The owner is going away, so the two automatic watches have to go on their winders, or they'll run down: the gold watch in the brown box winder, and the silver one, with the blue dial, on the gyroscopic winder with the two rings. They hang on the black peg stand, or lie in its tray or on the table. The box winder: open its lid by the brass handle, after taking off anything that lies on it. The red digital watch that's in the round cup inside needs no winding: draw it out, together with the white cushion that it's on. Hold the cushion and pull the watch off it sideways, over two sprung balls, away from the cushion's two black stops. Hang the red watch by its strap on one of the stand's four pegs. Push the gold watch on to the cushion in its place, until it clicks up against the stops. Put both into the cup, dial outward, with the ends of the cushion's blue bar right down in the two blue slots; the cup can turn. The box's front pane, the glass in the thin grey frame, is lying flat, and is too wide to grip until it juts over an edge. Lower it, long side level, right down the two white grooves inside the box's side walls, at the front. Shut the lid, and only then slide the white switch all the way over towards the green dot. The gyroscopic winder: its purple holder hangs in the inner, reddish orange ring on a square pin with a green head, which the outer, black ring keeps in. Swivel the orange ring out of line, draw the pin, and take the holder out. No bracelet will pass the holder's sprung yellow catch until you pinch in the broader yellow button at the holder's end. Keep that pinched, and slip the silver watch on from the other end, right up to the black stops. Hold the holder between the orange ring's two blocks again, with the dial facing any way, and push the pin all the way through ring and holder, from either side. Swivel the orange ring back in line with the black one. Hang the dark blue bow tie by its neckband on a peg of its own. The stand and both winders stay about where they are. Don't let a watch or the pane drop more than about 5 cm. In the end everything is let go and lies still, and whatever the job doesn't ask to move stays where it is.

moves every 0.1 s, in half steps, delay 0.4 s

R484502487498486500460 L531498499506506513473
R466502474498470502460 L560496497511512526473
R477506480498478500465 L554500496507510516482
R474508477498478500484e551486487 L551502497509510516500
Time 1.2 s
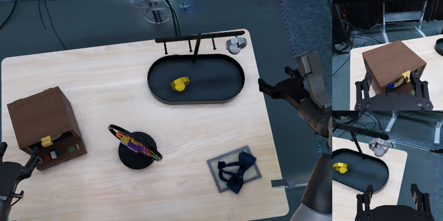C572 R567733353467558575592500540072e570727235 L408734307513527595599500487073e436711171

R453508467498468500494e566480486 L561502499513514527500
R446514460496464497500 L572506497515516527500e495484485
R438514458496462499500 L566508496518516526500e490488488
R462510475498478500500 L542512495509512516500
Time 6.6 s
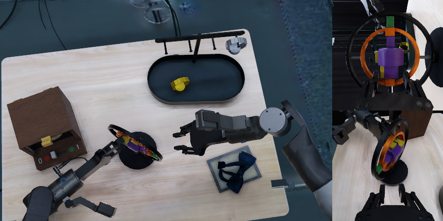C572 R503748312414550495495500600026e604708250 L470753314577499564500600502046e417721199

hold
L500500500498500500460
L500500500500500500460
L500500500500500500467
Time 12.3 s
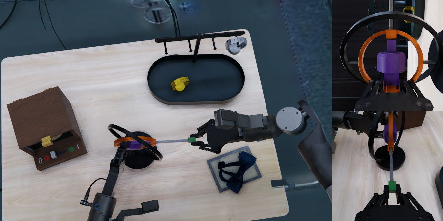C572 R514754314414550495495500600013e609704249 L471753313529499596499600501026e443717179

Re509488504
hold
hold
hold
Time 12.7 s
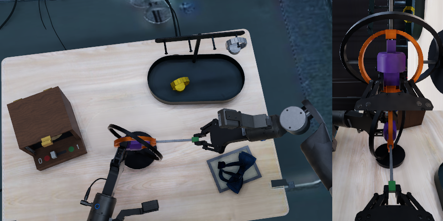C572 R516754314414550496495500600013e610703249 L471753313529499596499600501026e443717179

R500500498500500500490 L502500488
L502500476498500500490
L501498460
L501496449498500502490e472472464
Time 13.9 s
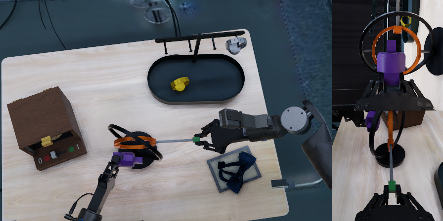C572 R516754314414550496495500600013e611702250 L466748301539506592502600492026e430708169

R492514499497500514490 L476450496490518498490
R496506501499500506516 L486450501489520502490
R500502502500500500516 L492438501480526498490
R500500500500500500513 L503422515481528505490
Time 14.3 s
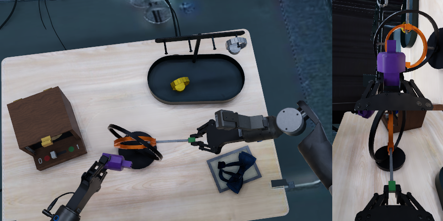C572 R514755314413549496495499600013e610702251 L461741299550512586506598483026e420703168

L520426522480526509490
L517448517489518506490
R524488504500506500500 L529460521490514508490
R547478509500512500500 L543466530482512509490
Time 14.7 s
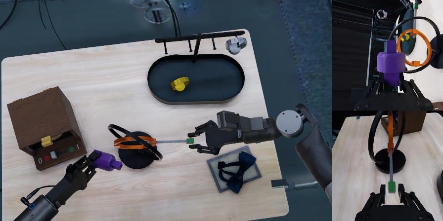C572 R513756314410544496495500600026e609704250 L457728299565522572504594467026e405697174

R551478511502512500500 L550458527486514510490
R536484515502518500536 L552468528488510512490
R527486519502524502536 L561476533485506514490
R525488517502524502525 L569474537487506514490
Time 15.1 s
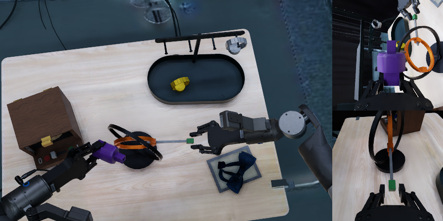C572 R516755314410543498498500600027e610703249 L462720303572535560496589454026e391693187

R517494509502514500507 L547476523495506507490
R514492511502516500500 L549480523495504507490
R518486522502522502500 L555496530488500512490
R524486523502524502500 L572486538488500512490
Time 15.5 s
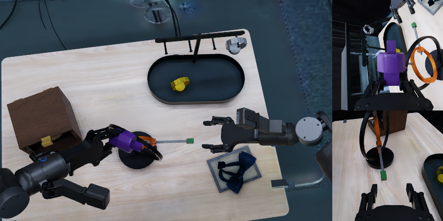C572 R522752318410543509510499600056e615698244 L471716308571547552487582444026e383692204

R516492515502516500500 L546486525495502507490
R512492514502516500500 L549490523495500507490
R516488525502522502500 L554508528488496512490
R521486528502524502500 L574502530488498512490e544486618
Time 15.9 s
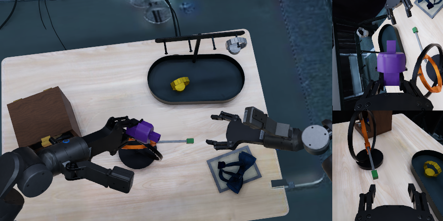C572 R527749322412541524526498597062e619694239 L482715314567559546478574437026e388701224

R513492517502514500500 L547498521492500509490e514468580
R511490518502514500500 L543502522494500511490
R515488527502522502500 L554512528489496514490
R519486532504526503500 L570514529487496516490
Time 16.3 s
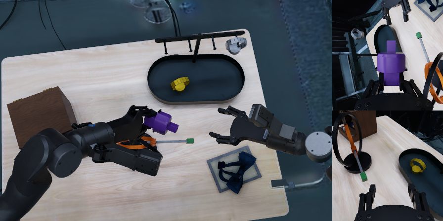C572 R530747326416540538540497592062e620692236 L492716319561567542475567430026e397705242

R511492518502516502500 L545506518492498509490e527458566
R511486526502520502500 L517498507e490456533
R520480546503532505500 L495498507
R521476555505538505500 L497498504
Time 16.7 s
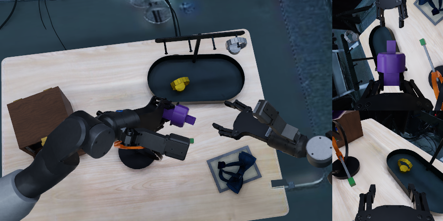C572 R533745331422538550552496585062e621691234 L502718324554575538471559425026e403701258

R520478557503538505500 Le486474510
R518476558505538505500 Le484468511
R519472562505538505500 L495498505
R517474562505538507500
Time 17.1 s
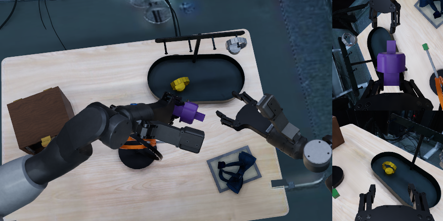C572 R537742339432535565568495574062e620692231 L506719325552577536470556423026e406695265

R517474564505538507500e446562504
R506484536503522505500 Le490476508
R506482534504518503500 Le488472508
R515484541504524503500 L497498504
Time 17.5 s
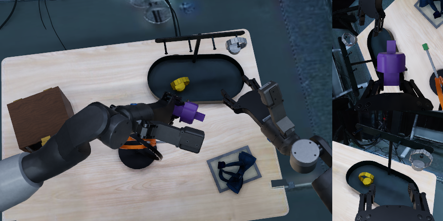C572 R542739351453532582586496551062e614700229 L506719326552578536470556423026e403691267

R511484541503524505500
R504494523502514502500
R502496521500510500500
R506496521500512500500 Le493482505
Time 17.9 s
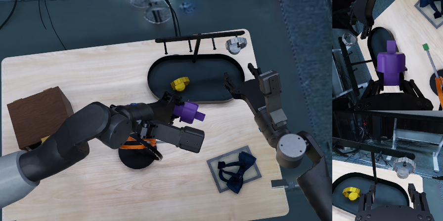C572 R545735360468529590594497534062e607708230 L506719326552577537470556423026e402688267

R506492521502512502500 Le493480505
R505496517502510502500 L495500503
R503498515500508500500
R504498513500506500500
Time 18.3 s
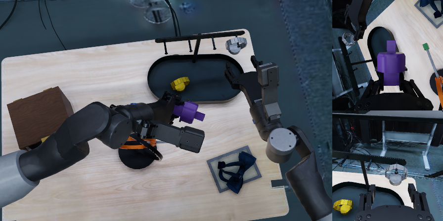C572 R547734365478528594597498523062e602713233 L506719325552577536470556423026e402688268

R504496513500506500500
R504498513500508500500
R502496513502506502500
R501498506 Le495488503
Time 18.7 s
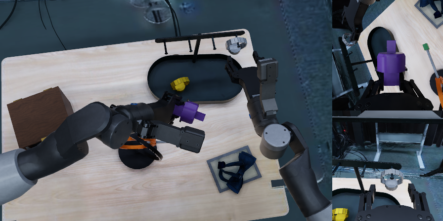C572 R548733368484527595599498517062e598716235 L506719326552577537470557423026e401686268

Le495488503
hold
hold
hold
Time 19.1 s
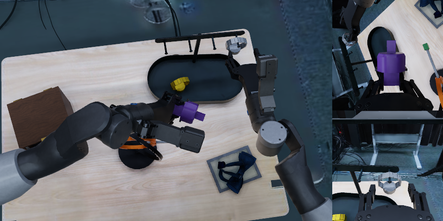C572 R548733370488527596599499513062e596717236 L506719326552577536470556423026e401685268

R495502526498498500500
R489504551
R486508552
R488514543498496500500
R494528523
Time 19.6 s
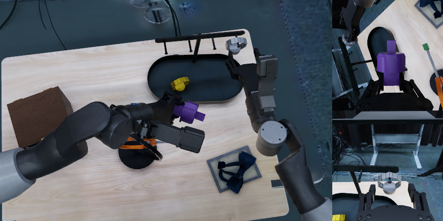C572 R548733371488527596599499513062e596717237 L506719326552577537470557423026e401684268

R499536508
R496540499
R498534498
R498520498e489508494
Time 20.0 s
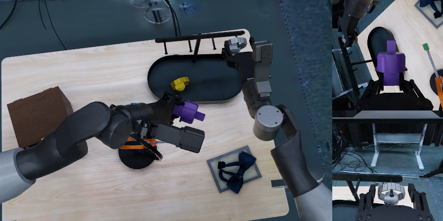C572 R546735380486527595599499514062e592718244 L506719326552577537470557423026e401684268

R498510498e491506494
R500504498500500500460
R502504498500500500460
R502504498500500500460
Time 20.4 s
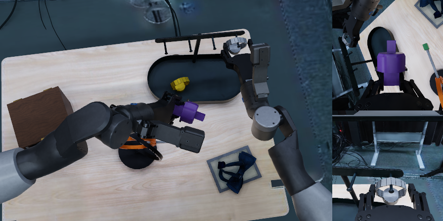C572 R546741380486527595599499515062e591719245 L506719326552577537470557423026e401684268

R500504498500500500460
R500504500500500500460
R500494500
R500486498
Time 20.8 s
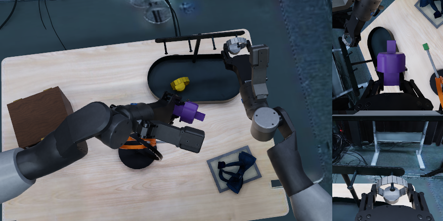C572 R546741380486527595599499515056e590720244 L506719326552577537470557423026e401684268

R505486472
R510490447
R509498430500498498490
R504496432500494498490
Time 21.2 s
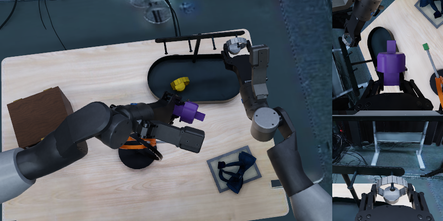C572 R546741380486527595599499515056e591719243 L506719326552577537470557423026e401684268

R496486430506482491490
R488476431511472486490e552460447
R493486458506482491490e530476467
R494486456506482491490
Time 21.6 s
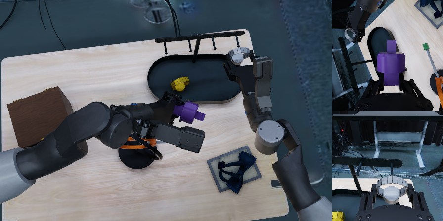C572 R547739370485527595599499516056e595718236 L506719326552577537470557423026e401684268

R488476443511472486490
R492484456506480489490
R492484456506480491490
R486474443510472488490
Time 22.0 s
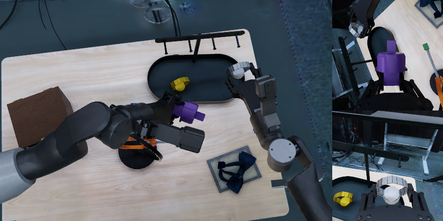C572 R546736360475524594596492528056e602712228 L506719326552577537470557423026e401684268

R492484456508480489490
R492484456506480489490e524462480
R486476443511472486490e530448479
R491482460508482491490
